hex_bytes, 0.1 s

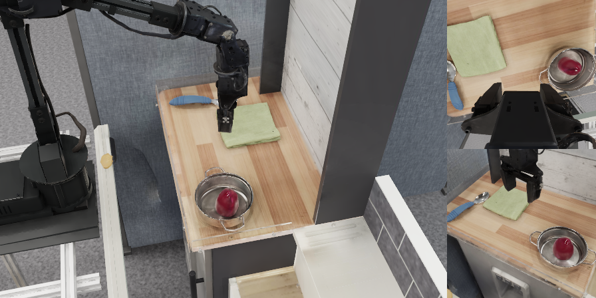R 3 589 656, 0 100 -4, -2 -4 -100, 56. Camera 702, 0 72 70, 100 0 0

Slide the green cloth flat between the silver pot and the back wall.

8677AE84B8017EC79C000
